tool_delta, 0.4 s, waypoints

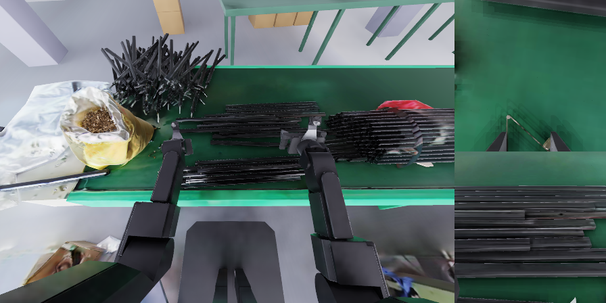R 264 441 339, 2 38 92, 100 -3 0, 99. L -203 572 348, -12 85 51, 98 2 20, 27. Base. Camera 586, 0 87 50, 100 0 0

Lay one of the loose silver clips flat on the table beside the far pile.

R500500500 L500501500500500500515 B500500500
